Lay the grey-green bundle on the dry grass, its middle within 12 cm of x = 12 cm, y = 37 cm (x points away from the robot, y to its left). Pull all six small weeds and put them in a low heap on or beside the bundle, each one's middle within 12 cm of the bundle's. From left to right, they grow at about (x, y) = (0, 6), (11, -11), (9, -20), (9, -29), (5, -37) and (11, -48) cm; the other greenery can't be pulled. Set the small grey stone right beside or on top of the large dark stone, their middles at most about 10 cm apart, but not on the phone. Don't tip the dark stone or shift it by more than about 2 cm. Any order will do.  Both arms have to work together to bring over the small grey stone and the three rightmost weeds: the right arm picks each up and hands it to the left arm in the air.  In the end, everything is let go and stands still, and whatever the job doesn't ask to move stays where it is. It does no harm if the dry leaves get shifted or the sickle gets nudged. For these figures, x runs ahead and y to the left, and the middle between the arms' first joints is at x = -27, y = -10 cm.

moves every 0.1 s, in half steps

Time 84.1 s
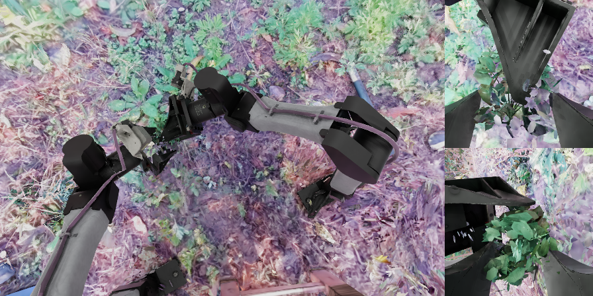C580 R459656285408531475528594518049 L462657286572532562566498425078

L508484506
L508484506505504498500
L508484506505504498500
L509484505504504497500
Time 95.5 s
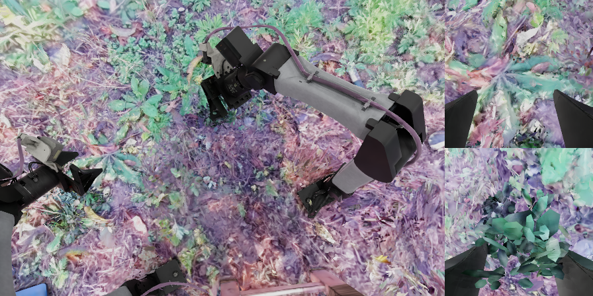C580 R495665308444583496564546561069 L408663272547558566585489449086

R447446442458506548490 L600442513536530492500
R447442442458504548490 L601442511534530491500
R448440440458504545490 L603442507533528490500
R449440439456504544490 L602442505530528491500
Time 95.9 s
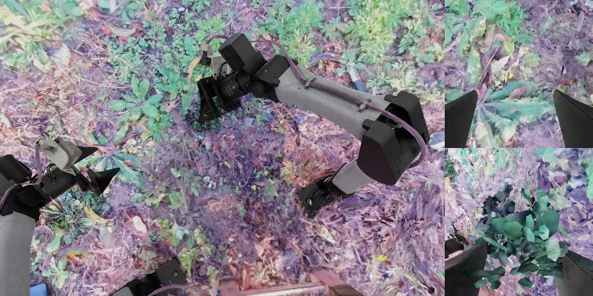C580 R485663302425564486552571547068 L424659274560545566576492436086

R449440434454502543490 L603442503528524490500
R448440427452500542490 L601444502525522488500
R444442422451500540490 L602450500518520487500
R444446422451498537490 L601454502515518485500
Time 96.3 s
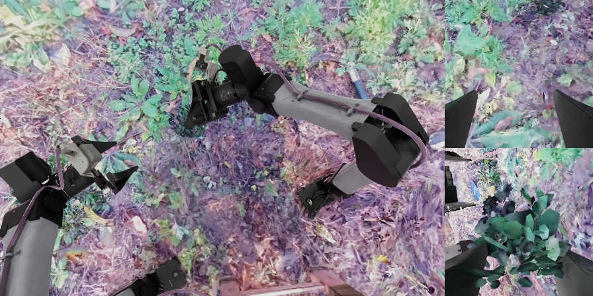C580 R476659297412544482536587535068 L436655275568537564569498428086

R442458426459498521490 L599466510511512488500
R439478431465496506490 L597474514504508488500
R438502446476496498490 L586486517497504489500
R437508469486500497490 L567494520495498493500
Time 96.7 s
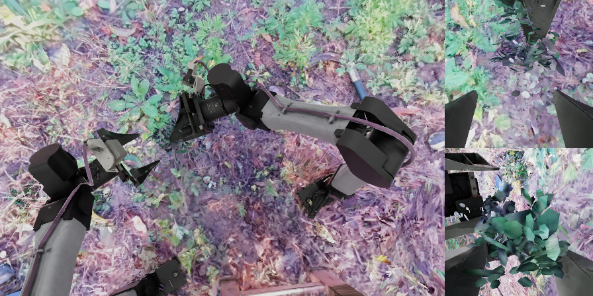C580 R466657286409533474528594520068 L453653280574529561563502422086

R439496487495502502490 L549498522493496496500
R452480497501502507490 L531500514493494496500
R468474501501502507490 L524504515494494499500
R478474502501502507490 L521504516
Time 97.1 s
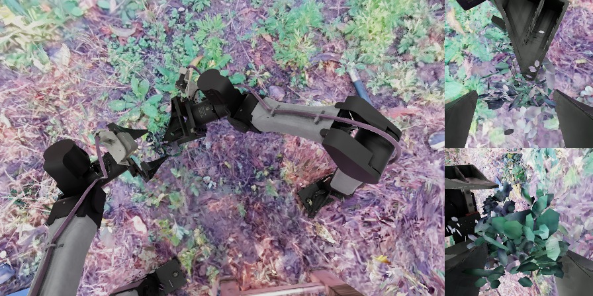C580 R462659285409534474530594518068 L457653283573530561564499423086

R479474500502500508490 L524506515
R480476499503498506490 L522504514
R482478499503498506490 L520502513
R488482498 L518500512
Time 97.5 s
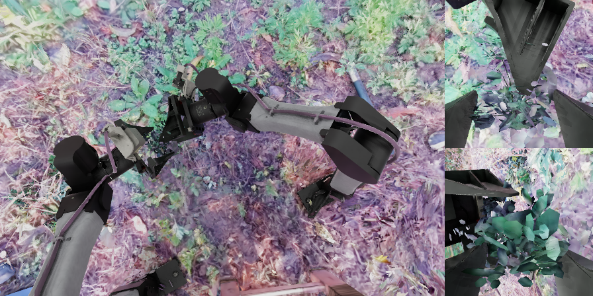C580 R460657285409532475528594519068 L460655285573531561565498424086

R494492499 L518500512
R496496500 L518498512
R496496500 L515496510
L510492507
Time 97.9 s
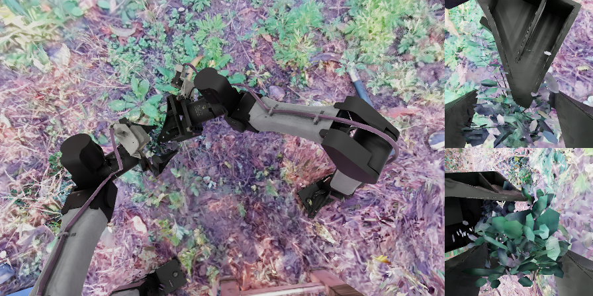C580 R459656285408531475527594519068 L462656286573531561565497424086

L506490506
L506488506
L508488506
L508488506
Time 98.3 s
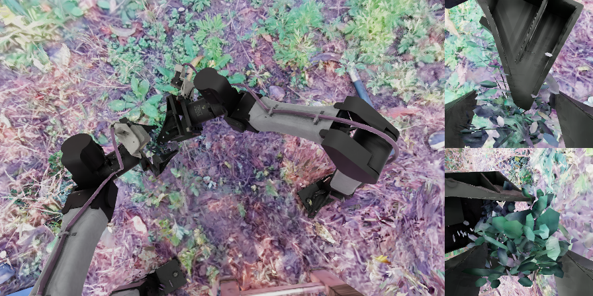C580 R459656285408531475527594519068 L462656286573532561565497424086

L504490505
L503490504
L502490501
L502490501
L501490503
L501490503
L501490503
L499492502
L499492502
L499492502
L500492500
L500492500
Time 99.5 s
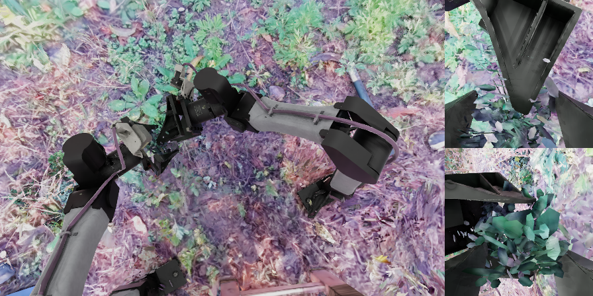C580 R459656285408531475527594519068 L463656287573531561565497424086

L499492502
L500494500
L499496502
hold
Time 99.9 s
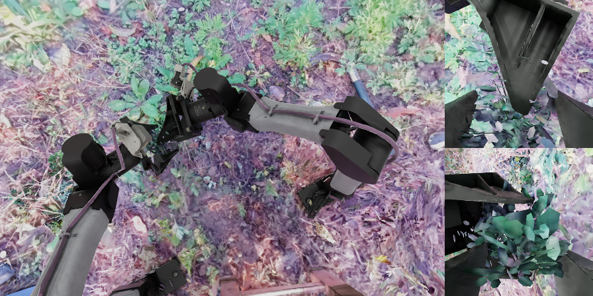C580 R459656285408531475527594519068 L463655287573531561565498424086

hold
hold
hold
L500502500500502500460
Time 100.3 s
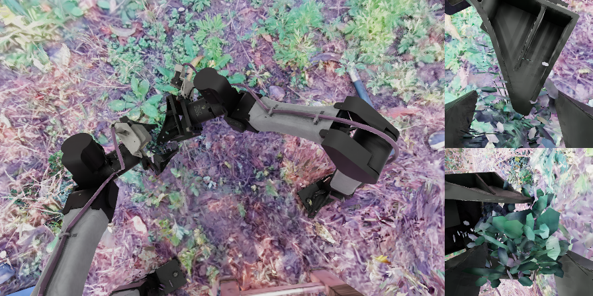C580 R459656285408531475527594519068 L463655287572531562565498424080

L500502500500502500460
L501502498501502498460
L501502498501502498460
L502502496501502498460
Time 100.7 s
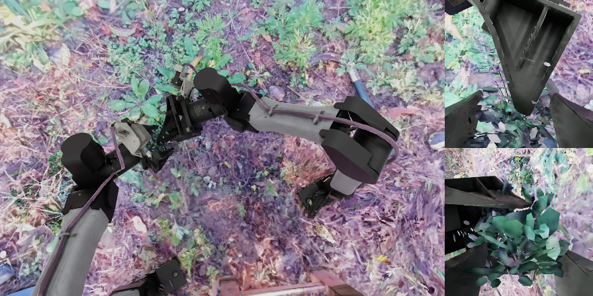C580 R459655285408531475527594519068 L463655287572531562565499424074

L504502497
L504502497
L502502496
L502504496
R503504499 L504504497
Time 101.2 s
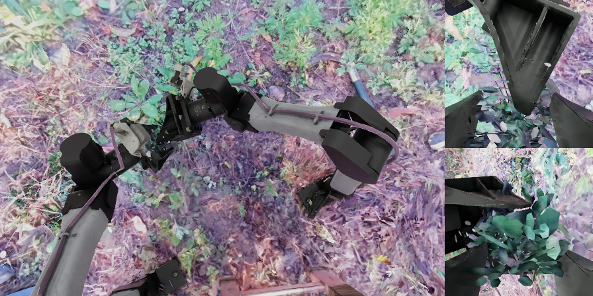C580 R459655285408531475526595519068 L462654287572530562565499424074

R503504499 L505506496
R503504499 L505506496
R503504499 L505506496
R503504499 L503506495
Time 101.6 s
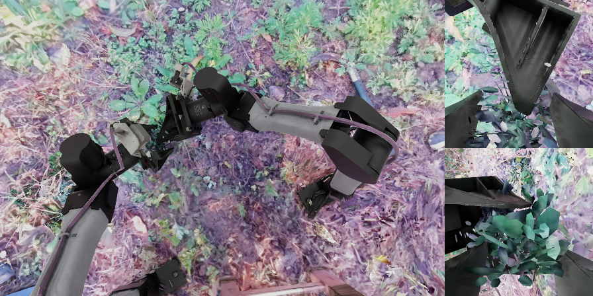C580 R459655285408531475526595520067 L462654287573530562565499424074

R503504499 L505506496
R503504499 L505506496
R503504499 L503506495
R503504499 L502506496
R503504499 L502506496
R503504499 L502504496
L502504496
L502504496
L502504496
L501504498
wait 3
R499500502500502500515
R499500502500502500515
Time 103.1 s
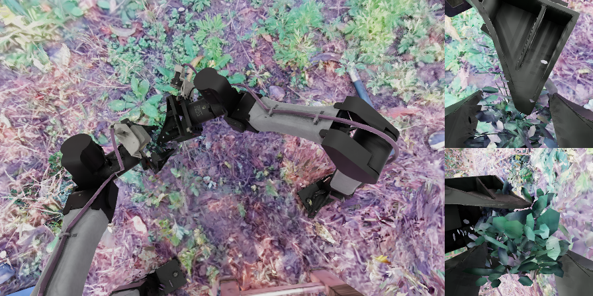C580 R459656284409531474526595519068 L463655287573530561565499424074

R499500502500502500513
L495502504
L493502505498494504490
L492502507498494504490
